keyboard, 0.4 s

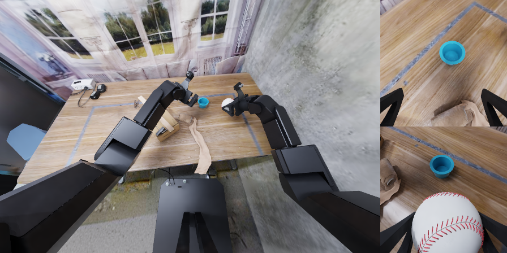R 209 440 392, -48 67 57, 77 0 64, 72. L -2 430 447, 45 72 53, 75 2 -66, 99. Base. Camera 589, 0 86 50, 100 0 0

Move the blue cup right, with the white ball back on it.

R> x22 L> a14 r24 s7 i1
